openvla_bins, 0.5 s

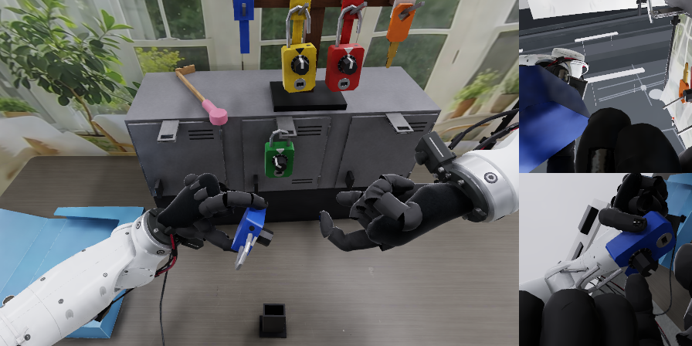R 103 46 418, -70 -20 68, 67 -52 53, 30, tips -36 -135 198, -23 -164 196, -16 -120 109, -5 -119 103, 9 -115 89. L -11 77 475, 91 42 3, 41 -87 -27, 54, tips -50 140 180, -32 200 181, -9 140 101, 4 137 77, 16 137 66. Camera 697, 0 -73 -69

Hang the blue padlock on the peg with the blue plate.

110 146 140 160 97 90 90 128 128 128 128 128 128 128 128 128 128 128 128 128 128 128 128 128 128 128 128 128 83 128 128 128 128 128 128 128 128 128 128 128 128 128 128 128
